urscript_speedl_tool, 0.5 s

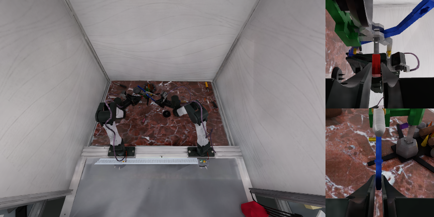R -43 875 594, -90 7 43, 43 -2 90, 8. L -180 813 591, 70 -2 71, -1 -100 -2, 11. Camera 964, 1 86 51, 100 -1 0

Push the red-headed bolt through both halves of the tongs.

speedl(in_tool([0.000, -0.010, 0.018, -0.07, 0.01, -0.01]), a=5) # right
rq_move(255) # right
speedl(in_tool([0.008, -0.012, -0.004, 0.00, 0.01, -0.05]), a=5) # left
rq_move(255) # left
